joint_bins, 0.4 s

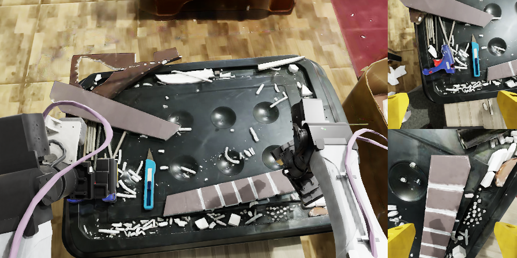R joints 1 100 84 -72 3 63, 327 -197 94, 5 -5 -100, -88 -47 -2, 83. L joints 14 78 98 -84 7 11, 274 241 265, 45 -1 -89, 1 -100 2, 94. Camera 71 17 866, 44 2 -90, 2 -100 -2

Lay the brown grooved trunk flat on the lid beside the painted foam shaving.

130 140 130 133 124 150 223 128 128 128 128 128 128 255
